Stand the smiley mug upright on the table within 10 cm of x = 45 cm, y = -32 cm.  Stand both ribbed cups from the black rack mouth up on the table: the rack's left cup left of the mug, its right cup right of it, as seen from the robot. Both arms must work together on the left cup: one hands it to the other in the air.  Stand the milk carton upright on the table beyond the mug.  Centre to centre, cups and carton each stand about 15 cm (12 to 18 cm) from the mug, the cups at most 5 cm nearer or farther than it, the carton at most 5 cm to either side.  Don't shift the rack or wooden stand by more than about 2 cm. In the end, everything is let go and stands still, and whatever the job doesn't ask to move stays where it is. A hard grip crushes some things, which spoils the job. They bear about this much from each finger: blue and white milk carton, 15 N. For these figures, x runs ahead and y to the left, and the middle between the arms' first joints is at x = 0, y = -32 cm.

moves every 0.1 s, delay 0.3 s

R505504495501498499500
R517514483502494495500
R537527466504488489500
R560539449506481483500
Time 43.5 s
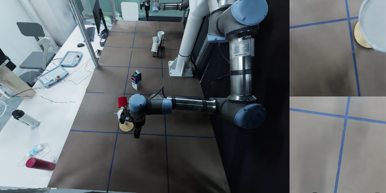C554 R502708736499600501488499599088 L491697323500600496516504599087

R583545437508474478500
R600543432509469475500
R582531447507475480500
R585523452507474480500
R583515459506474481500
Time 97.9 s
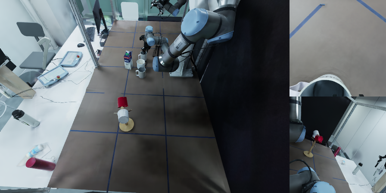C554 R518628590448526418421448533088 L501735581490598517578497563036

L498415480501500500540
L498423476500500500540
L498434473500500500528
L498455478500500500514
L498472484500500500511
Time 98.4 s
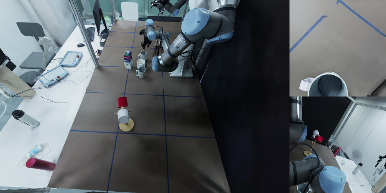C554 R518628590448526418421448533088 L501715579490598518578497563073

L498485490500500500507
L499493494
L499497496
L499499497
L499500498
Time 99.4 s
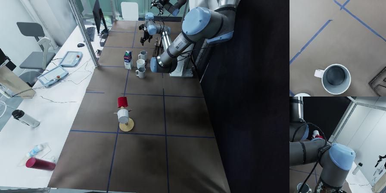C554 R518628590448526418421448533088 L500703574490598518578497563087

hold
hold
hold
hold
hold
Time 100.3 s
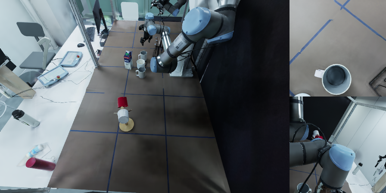C554 R518628590448526418421448533088 L500704574490598518578497563087

done
